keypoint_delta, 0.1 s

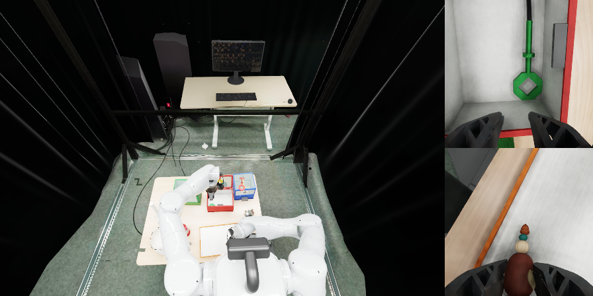R 57 1247 255, -21 97 -14, -51 1 86, 24. L -87 1155 531, -3 99 -12, 2 -12 -99, 21. Camera 1274, -1 77 64, 100 1 0

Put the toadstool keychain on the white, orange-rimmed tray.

R500502501506500489490499518 L500500500499501504500500495
